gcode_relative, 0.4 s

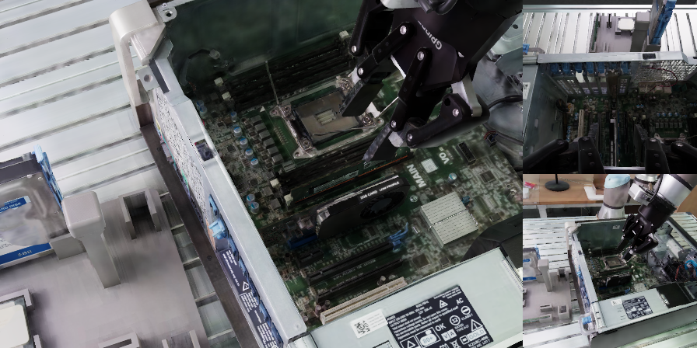R 455 -125 208, 4 -45 -89, -100 -2 -4, 40. Camera 746 -337 765, -45 19 -88, 38 92 0

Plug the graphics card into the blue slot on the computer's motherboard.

M2
